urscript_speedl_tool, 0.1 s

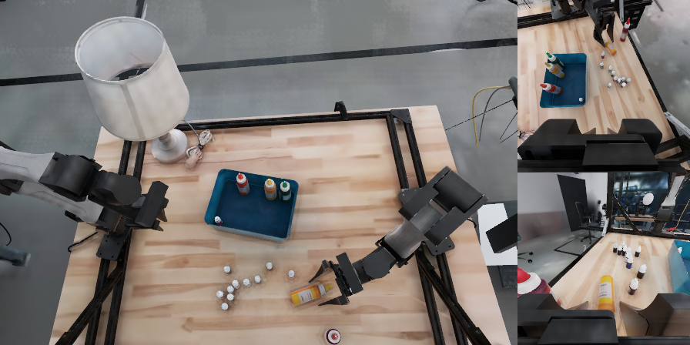R 74 974 119, -91 27 -33, -34 -1 94, 61. L -312 779 259, 55 82 -16, -27 -1 -96, 22. Camera 1001, -8 89 45, 100 9 0

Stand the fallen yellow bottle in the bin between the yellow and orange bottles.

speedl(in_tool([-0.012, -0.008, 0.029, 0.04, -0.03, 0.00]), a=5) # right
rq_move(47) # right
speedl(in_tool([0.000, 0.000, 0.000, 0.00, 0.00, 0.00]), a=5) # left
rq_move(178) # left
